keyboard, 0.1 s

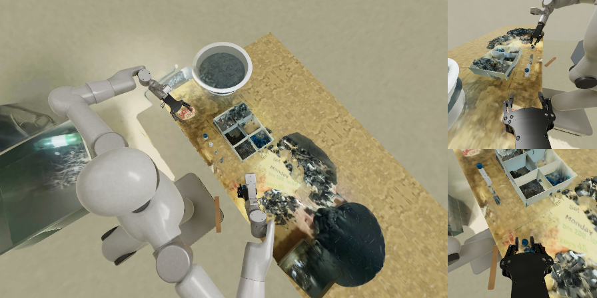R 99 1000 121, -10 76 64, 99 0 16, 31. L -199 976 483, 72 40 -56, -61 0 -79, 70. Camera 1046, 0 96 29, 100 0 0

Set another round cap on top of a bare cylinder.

R> d1 f8 s1
